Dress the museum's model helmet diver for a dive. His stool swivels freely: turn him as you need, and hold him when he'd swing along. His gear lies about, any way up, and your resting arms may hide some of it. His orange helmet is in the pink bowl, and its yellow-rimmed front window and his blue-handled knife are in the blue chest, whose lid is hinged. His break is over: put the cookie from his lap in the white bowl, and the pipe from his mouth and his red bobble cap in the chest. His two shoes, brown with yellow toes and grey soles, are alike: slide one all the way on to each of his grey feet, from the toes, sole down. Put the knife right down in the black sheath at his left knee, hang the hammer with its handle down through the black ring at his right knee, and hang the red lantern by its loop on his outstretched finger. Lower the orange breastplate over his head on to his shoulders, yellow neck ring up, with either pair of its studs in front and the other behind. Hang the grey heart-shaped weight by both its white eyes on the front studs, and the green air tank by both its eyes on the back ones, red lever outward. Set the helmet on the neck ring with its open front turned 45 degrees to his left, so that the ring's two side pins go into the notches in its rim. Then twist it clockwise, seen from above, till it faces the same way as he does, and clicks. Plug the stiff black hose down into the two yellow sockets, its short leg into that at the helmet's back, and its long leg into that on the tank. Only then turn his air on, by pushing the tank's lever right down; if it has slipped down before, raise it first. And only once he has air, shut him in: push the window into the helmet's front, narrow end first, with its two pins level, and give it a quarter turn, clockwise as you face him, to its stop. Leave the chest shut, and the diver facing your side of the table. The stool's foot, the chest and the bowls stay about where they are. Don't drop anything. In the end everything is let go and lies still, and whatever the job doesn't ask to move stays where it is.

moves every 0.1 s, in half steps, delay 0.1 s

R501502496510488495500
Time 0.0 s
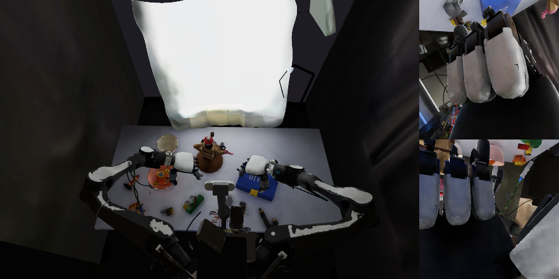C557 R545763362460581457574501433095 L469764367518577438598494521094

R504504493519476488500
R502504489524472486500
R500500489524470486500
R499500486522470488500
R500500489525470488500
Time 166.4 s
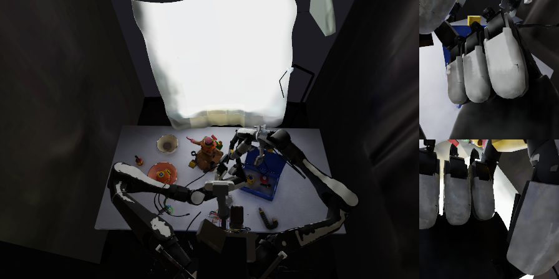C557 R521726380411532468512448416028 L521725375500517599596527496034

L502492483
hold
hold
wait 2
L493520499495512512500
L489538498491522522500
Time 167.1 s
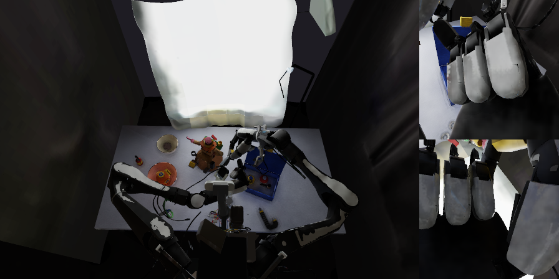C557 R521726380411532468512448416028 L522723371502518598596526493034

L470550500488524527500
L456554503486522530500
L444554505486516530507
L435554505483510528507
L445540506487506520506
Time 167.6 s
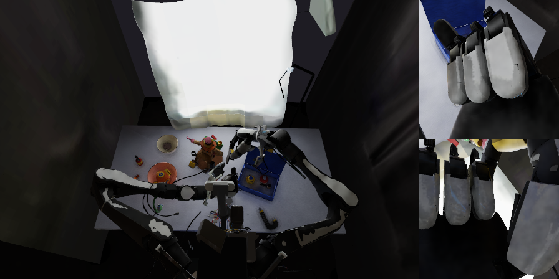C557 R521726380411532468512448416028 L516735369515534593585543471035

L440534512485498516509
L433534517482490513509
L431534518481488512508
R486510495508492491490 L427528526482480508510
R473522491515486484490 L426522533482472505509
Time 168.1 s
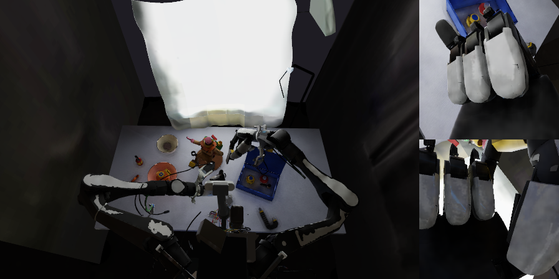C557 R522727381412534468512449415028 L501744372505550587581548467041

R470520488514484485490 L443514526487476502507
R461520483515480487490 L444506528490476499509
R458524486521478484490 L436504531486470498508
R467518486514482488490 L449504523490476499507
R464518483514480488490 L447492522491476498509
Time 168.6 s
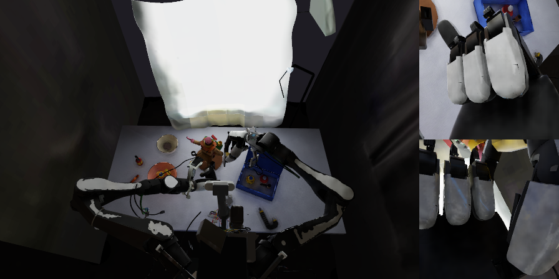C557 R515732379422550462517459410028 L487747378487559579588545481047

R463524485518478484490 L439488522486472492509
R471520487515484487490 L453486519491480495507
R465520482515480487490 L447478519493478490509
R464524483521476484490 L440472518489472485509
R461530483523474481490 L430466517485466478511
